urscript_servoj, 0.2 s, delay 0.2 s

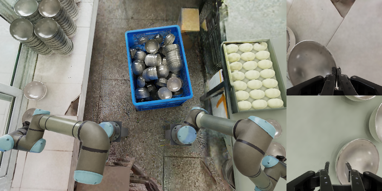R joints -33 -64 104 -135 -71 14, -139 -906 74, 24 -25 -94, 67 -66 35, 36. L joints 171 -101 120 -124 -105 -45, 1 730 247, 28 19 -94, -77 -54 -34, 4. Camera -6 -14 1343, 23 3 -97, 5 -100 -2
servoj([-0.5695, -1.1112, 1.8108, -2.3593, -1.2385, 0.2434]) # right
rq_move(149) # right
servoj([2.9898, -1.7612, 2.0993, -2.1663, -1.8280, -0.7836]) # left
rq_move(242) # left

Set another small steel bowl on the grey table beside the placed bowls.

servoj([-0.5948, -1.1875, 1.7917, -2.2600, -1.2365, 0.2176]) # right
rq_move(151) # right
servoj([2.9875, -1.7790, 2.0608, -2.1137, -1.8271, -0.7857]) # left
rq_move(255) # left
